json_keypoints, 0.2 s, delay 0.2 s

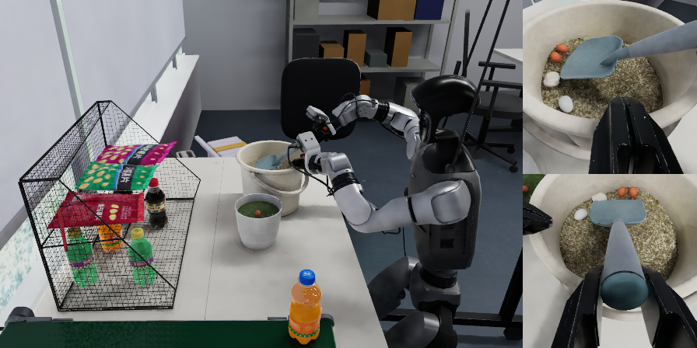R 327 -265 202, 76 34 -55, 45 -89 8, 24. L 349 -172 185, 60 -70 -39, -76 -65 1, 0. Camera 307 948 746, 11 -88 -47, -99 -12 0
{"right": {"points": [235.5, -304.8, 268.9, 317.0, -245.1, 200.5, 336.8, -284.0, 204.1]}, "left": {"points": [277.0, -87.8, 231.4, 341.1, -178.6, 184.9, 356.3, -165.6, 184.7]}}

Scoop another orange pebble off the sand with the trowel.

{"right": {"points": [236.3, -306.6, 269.3, 324.0, -259.2, 201.8, 332.8, -277.1, 203.6]}, "left": {"points": [277.3, -86.5, 222.1, 340.0, -176.3, 172.0, 355.2, -163.3, 171.8]}}
